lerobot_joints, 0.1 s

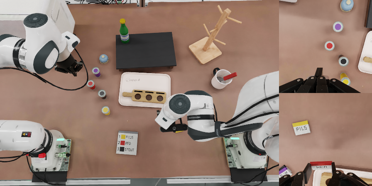R joints 49 0 24 -150 -19 150 -94, 140 -113 98, 15 0 -99, -10 99 -1, 45. L joints -3 -38 -28 -154 -18 118 -24, 301 346 261, 0 0 -100, 13 -99 0, 1. Camera -96 26 1037, 35 1 -94, -1 -100 -2
{"right_j1.pos": 49.1, "right_j2.pos": 0.0, "right_j3.pos": 24.5, "right_j4.pos": -150.0, "right_j5.pos": -19.0, "right_j6.pos": 150.5, "right_j7.pos": -93.7, "right_grip.pos": 51, "left_j1.pos": -3.0, "left_j2.pos": -37.8, "left_j3.pos": -27.7, "left_j4.pos": -153.7, "left_j5.pos": -17.6, "left_j6.pos": 117.6, "left_j7.pos": -23.8, "left_grip.pos": 1}

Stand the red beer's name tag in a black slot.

{"right_j1.pos": 44.1, "right_j2.pos": 10.5, "right_j3.pos": 22.9, "right_j4.pos": -136.5, "right_j5.pos": -3.1, "right_j6.pos": 140.1, "right_j7.pos": -111.5, "right_grip.pos": 5, "left_j1.pos": -3.0, "left_j2.pos": -37.8, "left_j3.pos": -27.7, "left_j4.pos": -153.7, "left_j5.pos": -17.6, "left_j6.pos": 117.6, "left_j7.pos": -23.8, "left_grip.pos": 0}
